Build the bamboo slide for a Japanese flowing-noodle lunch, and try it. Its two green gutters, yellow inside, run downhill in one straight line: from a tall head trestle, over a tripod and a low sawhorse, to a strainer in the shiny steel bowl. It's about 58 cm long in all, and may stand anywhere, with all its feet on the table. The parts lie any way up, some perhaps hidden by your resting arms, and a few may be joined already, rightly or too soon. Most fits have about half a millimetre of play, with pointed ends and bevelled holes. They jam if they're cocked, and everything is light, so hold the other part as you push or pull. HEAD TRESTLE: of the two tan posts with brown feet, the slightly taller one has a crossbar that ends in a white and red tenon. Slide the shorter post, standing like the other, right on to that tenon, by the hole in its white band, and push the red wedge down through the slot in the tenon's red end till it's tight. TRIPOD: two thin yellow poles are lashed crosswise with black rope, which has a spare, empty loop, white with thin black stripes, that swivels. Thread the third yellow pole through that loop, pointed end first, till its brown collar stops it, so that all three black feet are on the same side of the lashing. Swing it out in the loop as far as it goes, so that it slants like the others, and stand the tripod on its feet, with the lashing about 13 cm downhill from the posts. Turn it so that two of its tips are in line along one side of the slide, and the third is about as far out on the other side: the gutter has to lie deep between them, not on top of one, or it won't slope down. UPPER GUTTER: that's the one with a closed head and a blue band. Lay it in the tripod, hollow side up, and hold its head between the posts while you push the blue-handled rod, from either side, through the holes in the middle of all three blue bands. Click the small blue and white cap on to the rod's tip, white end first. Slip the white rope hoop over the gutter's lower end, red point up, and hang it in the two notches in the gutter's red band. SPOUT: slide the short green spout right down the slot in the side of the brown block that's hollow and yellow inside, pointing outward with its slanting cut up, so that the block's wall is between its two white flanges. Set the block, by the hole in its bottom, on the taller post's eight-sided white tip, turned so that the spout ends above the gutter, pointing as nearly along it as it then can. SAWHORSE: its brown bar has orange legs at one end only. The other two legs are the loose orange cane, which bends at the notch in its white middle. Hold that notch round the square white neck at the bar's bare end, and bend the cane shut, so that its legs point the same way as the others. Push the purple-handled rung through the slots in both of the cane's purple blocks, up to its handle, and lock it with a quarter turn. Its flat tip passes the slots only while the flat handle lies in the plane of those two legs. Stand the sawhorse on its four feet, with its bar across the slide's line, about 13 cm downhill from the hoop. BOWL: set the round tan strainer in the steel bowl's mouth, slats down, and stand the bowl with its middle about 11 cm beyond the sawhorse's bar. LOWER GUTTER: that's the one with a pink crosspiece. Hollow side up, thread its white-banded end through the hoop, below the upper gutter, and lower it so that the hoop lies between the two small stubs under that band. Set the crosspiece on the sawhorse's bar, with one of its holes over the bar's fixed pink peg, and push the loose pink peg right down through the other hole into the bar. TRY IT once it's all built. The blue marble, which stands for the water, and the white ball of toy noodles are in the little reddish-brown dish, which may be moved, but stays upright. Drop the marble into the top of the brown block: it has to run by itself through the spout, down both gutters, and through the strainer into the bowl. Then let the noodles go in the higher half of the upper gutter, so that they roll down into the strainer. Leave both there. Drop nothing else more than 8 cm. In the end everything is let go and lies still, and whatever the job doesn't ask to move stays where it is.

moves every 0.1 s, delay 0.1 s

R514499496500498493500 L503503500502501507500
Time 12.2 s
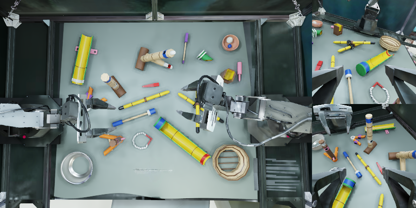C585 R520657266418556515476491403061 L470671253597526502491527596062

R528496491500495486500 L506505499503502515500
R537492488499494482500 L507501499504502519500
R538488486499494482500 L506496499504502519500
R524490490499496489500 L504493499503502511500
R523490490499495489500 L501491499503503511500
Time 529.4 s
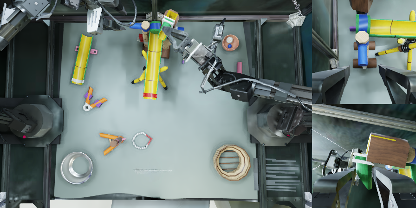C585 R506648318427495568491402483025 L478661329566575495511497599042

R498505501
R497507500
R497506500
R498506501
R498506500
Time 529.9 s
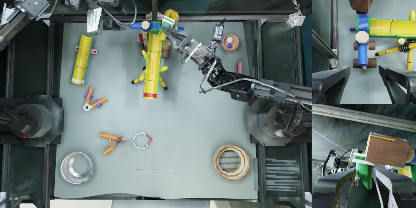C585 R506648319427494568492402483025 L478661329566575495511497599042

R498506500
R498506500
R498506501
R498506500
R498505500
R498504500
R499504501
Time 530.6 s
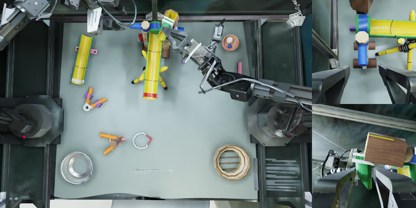C585 R506649319427494568492402483025 L478661329566575495511497599042

R498503500
R498503500
hold
hold
hold
hold
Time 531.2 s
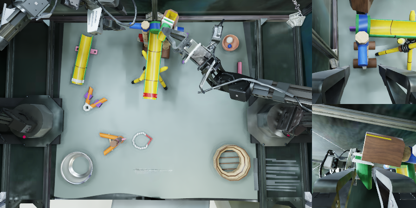C585 R506650319427495568491402484025 L478661329566575495511497599042

hold
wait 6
R500501500
R500503500
R500505500
R500507500
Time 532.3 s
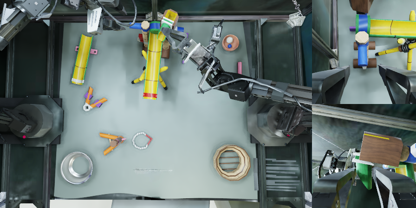C585 R506651319427495569492402484025 L478661329566575495511497599042

R500508500
R501509499
R501509499
R501510499
R501511499
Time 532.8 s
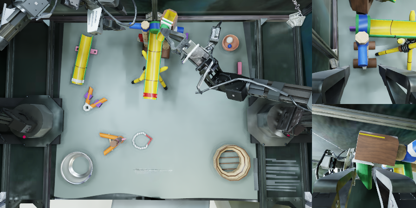C585 R505652319427493569493402483025 L478661329566575495511497599042

R501513498
R502515499
R502517498499500497490
R502517499499500497490
R502516498498499497490
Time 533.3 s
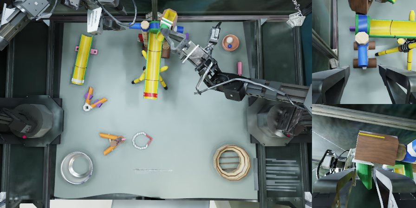C585 R505652319428491569495402481025 L478661329566575495511497599042

R502515498498499496490
R502516498498499496490
R503516499497500496490
R502516498497500496490
R502516498497500496490
R502516499497500496490
R502516498498499496490
R503517498497499496490
R503516499497500496490
R502516498497500496490
R502516498497500496490
R502513499497500496490
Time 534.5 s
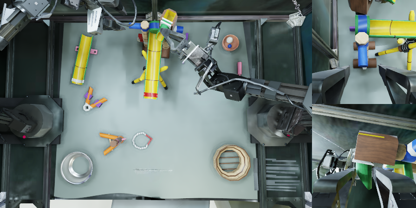C585 R505652319428490569495402481025 L478661329566575495511497599042

R502510498498499496490
R502509498498499496490
R503506499498500496490
R503503499498500497490
R503500499
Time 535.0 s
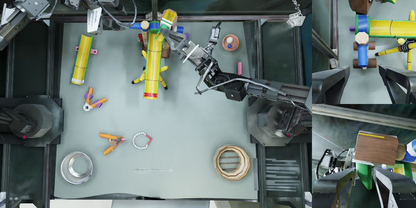C585 R505653319427494569493402484025 L478661329566575495511497599042

R502498498
R502497499
R502497499
R502497499
R502497499
R502496499
R502496499
R502496499
R502496499
R502496499
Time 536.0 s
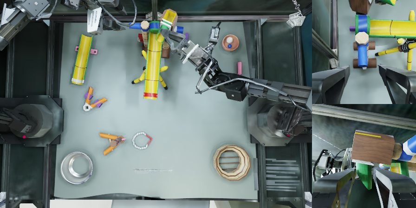C585 R505653319427495569492402485025 L478661329566575495511497599042

R502498499
hold
hold
R501502499
R501502500
R501502500
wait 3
R501502500500500498507
R501503500
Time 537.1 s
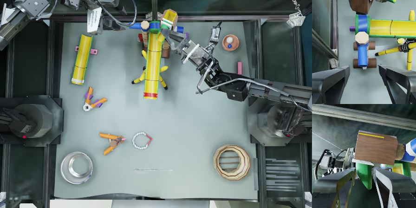C585 R505652319427495568491402484025 L478661329566575495511497599042

R501503500
R501504500
R500505500
R500506500
R500507501
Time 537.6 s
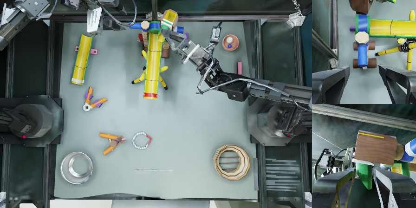C585 R506652319427495568491402483026 L478661329566575495511497599042

R500508501
R499508500
R500508501
R500508501
R500508501
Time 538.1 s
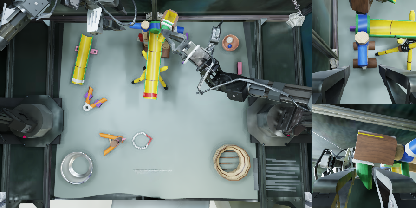C585 R506653319427495568491402483026 L478661329566575495511497599042

R500507501
R499508501
R499508500
R499507501
R499507501
R500507501
R500507501
R499507501
R499507501
R499507500
R499506500498500499514
R500504501498500499506
R499502501
R500501501
hold
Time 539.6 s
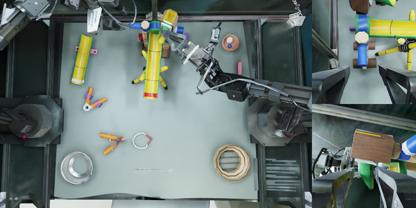C585 R505654318427497568490402484032 L478661329566575495511497599042

R500500501
R500501501
R500503501
R500504501
R500505501
R500507501
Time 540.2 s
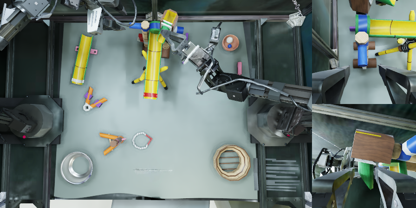C585 R506654318427496568490402484032 L478661329566575495511497599042

R499509501
R499509501
R499508501
R500508501
R500505501
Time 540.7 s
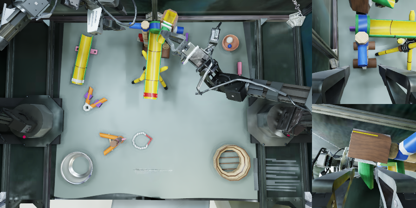C585 R505655318427496568490402484032 L478661329566575495511497599042

R500505500
R500505501
R499505501
R499504501
R499505501
R499505501
R499505501
R500504502
R500504502
R500504502
R499504501
R500505502
R500503501
R499501500
R499498500501500500514
R499495498501499500514
R499495498501499501508
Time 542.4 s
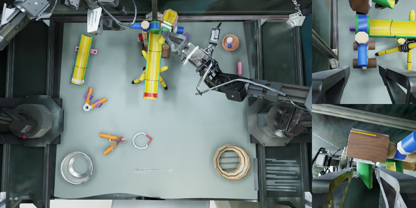C585 R505655318427496568490402483044 L478661329566575495511497599042

R499496499
hold
hold
hold
hold
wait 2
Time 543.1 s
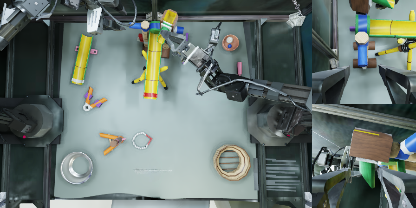C585 R505654318426495568491402483045 L478661329566575495511497599042

R508500493
R516501486
R521503479
R522504476
R523504471499499499500
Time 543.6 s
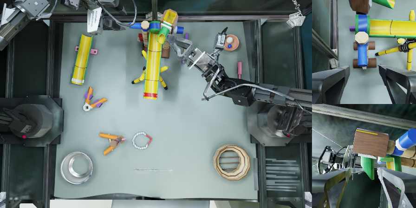C585 R512654312426494567492402483045 L478661329566575495511497599042

R523504466499498499500
R518503471
R508503467499493498495
R500503464498489497495
R497503466498489498494
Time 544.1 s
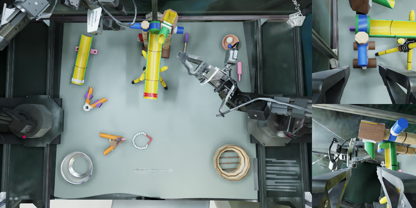C585 R518653298422495562493402484041 L478661329566575495511497599042

R490503465497487497494
R484502463497485497494
R484502466498486497494
R482500465499485496494
R481497463499484496494
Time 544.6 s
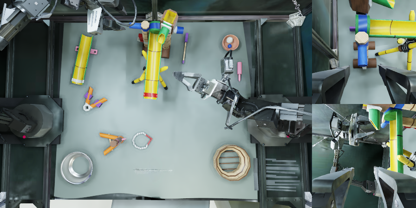C585 R513653283411500545493401486031 L478661329566575495511497599042

R482496466499485497494
R482495465500485497494
R482495462500484495495
R484495465500486496500
R485495464501486495500
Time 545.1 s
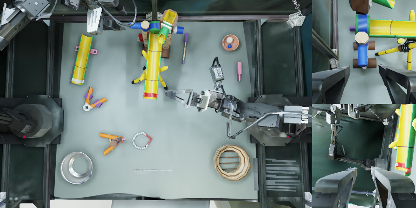C585 R507652268403506524490402485022 L478661329566575495511497599042

R485496461502485493500
R488496467503487494500
R490499465503487493500
R490501462504486491500
R492500470504489493500
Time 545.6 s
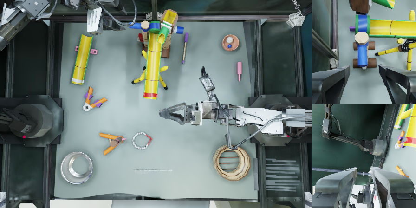C585 R504652253401516504483404479022 L478661329566575495511497599042

R494504469505489491500
R495509466506488489500
R496514463508487486500
R497518464510488484500
R499524469512490483500
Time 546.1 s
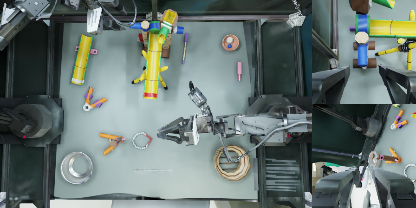C585 R503657238406534489472410466022 L478661329566575495511497599042

R500527472512491483500
R502529476513493483500
R502530479514494483500
R503531483516495484500
R504531484517495485500
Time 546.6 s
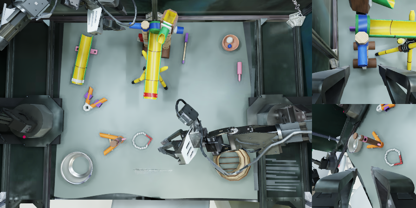C585 R506669229420559489455428446022 L478661329566575495511497599042

R504531488518497485500
R505530489518498486500
R505529491518499487500
R505528492519499488500
R504526494520499489500
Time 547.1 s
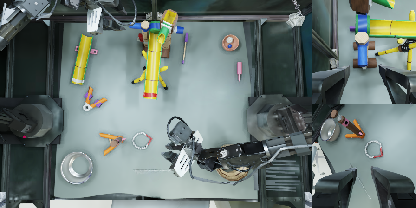C585 R510684224435576507445459427022 L478661329566575495511497599042

R504523496521500491500
R501519498521501493500
R499517498522501495500
R494518501522501497500
R489517503522501499500
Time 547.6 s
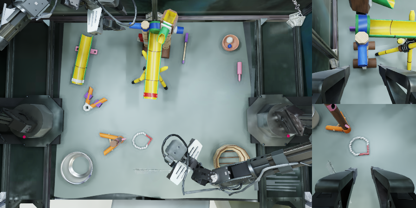C585 R511692224442576529442486419022 L478661329566575495511497599042

R483521509516501500500
R480521511511501501500
R481519512506501501500
R484514512504501501500
R486512511
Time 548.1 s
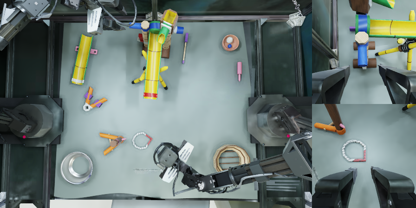C585 R505701227442571540443500418022 L478661329566575495511497599042

R488509508
R490508508
R491506507
R492505507
R492505506
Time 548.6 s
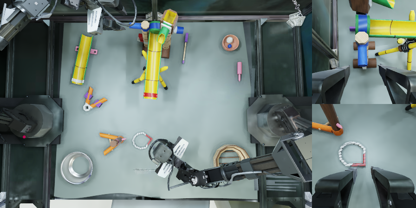C585 R502705229442571540443500418022 L478661329566575495511497599042

R492505507
R492505506
R494502505
R496500504
R497499503
